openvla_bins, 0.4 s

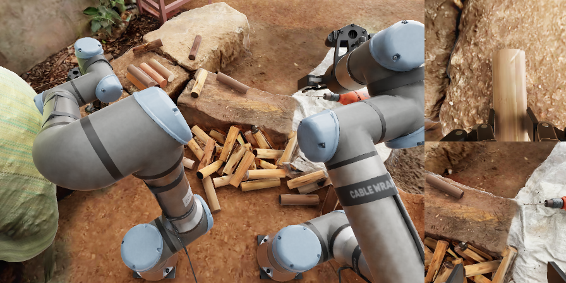R 294 -143 691, 1 1 100, 100 0 -1, 88. L -430 -113 989, -22 51 83, 38 -74 56, 35. Camera 964, 0 -50 -86

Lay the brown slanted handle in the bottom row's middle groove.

128 128 128 128 128 128 255 168 66 117 106 128 157 0
